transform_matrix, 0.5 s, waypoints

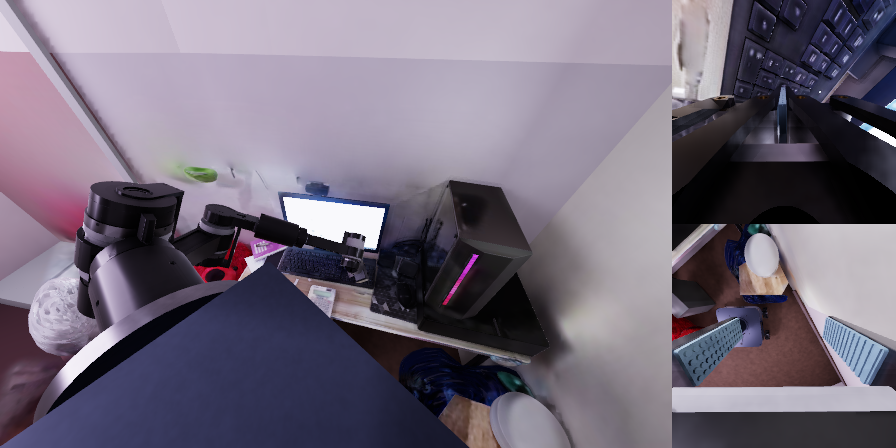R 352 -492 500, 1 -2 -100, 0 -100 2, 84. L 610 342 49, 54 16 -83, 43 79 44, 0. Base. Head 43 43. Camera 94 42 867, 55 50 -67, 68 -74 0
right matrix: 1.000 0.004 0.008 0.352 0.005 -1.000 -0.022 -0.492 0.008 0.022 -1.000 0.500; gripper: 0.084
left matrix: -0.725 0.427 0.540 0.610 0.588 0.792 0.164 0.342 -0.357 0.436 -0.826 0.049; gripper: 0.000
base: 0.000 0.000 0.000
head: 0.752 0.748

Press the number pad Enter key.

right matrix: 1.000 0.004 0.010 0.352 0.005 -1.000 -0.022 -0.492 0.009 0.022 -1.000 0.500
left matrix: -0.723 0.429 0.541 0.606 0.588 0.793 0.158 0.292 -0.362 0.433 -0.826 0.050
head: 0.750 0.749
